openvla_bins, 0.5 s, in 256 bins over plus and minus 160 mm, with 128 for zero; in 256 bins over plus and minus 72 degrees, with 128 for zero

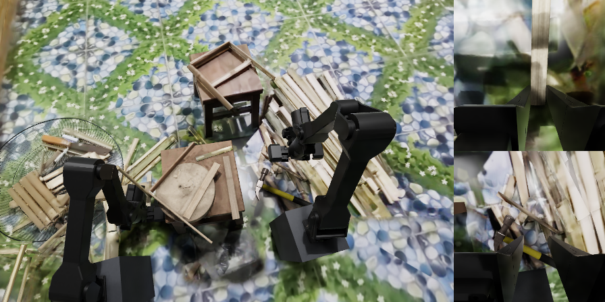R 239 27 904, -1 32 95, 100 -6 3, 34. L -325 260 970, -2 25 97, 100 -9 4, 16. Camera 1007, 0 -40 -92

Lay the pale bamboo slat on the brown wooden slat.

128 128 128 128 128 128 101 119 147 80 110 132 125 0
